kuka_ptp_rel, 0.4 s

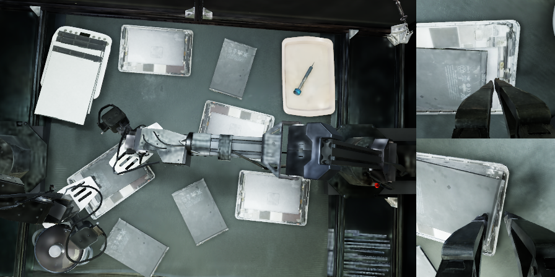R joints -5 48 -33 8 60 40, 14 132 20, -10 24 -97, 66 -71 -24, 18. L joints -26 -9 57 0 39 27, -89 269 26, -3 -5 -100, -59 81 -3, 0. Camera 6 -12 840, 7 -6 -100, 0 -100 6

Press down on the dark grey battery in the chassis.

R: PTP_REL {A1 1.05, A2 -1.85, A3 3.86, A4 0.73, A5 -3.21, A6 -15.59}
R: GRIP(18.9)
L: PTP_REL {A1 -0.03, A2 0.04, A3 0.01, A4 0.01, A5 -0.07, A6 0.06}
